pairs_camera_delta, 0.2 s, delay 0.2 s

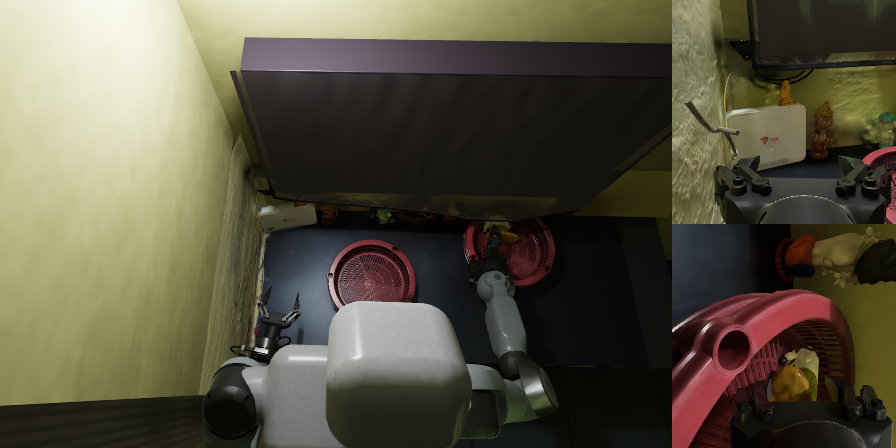R 570 35 1550, 28 -52 81, 4 -84 -55, 63. L -164 213 1351, 19 -79 58, 98 18 -7, 89. Camera 1540, -1 -36 -93

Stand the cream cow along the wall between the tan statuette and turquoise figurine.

R: position x=+3 y=-2 z=+2 rotation rx=-0.2 ry=+0.0 rz=+0.0 grip=+1 | L: grip=+1
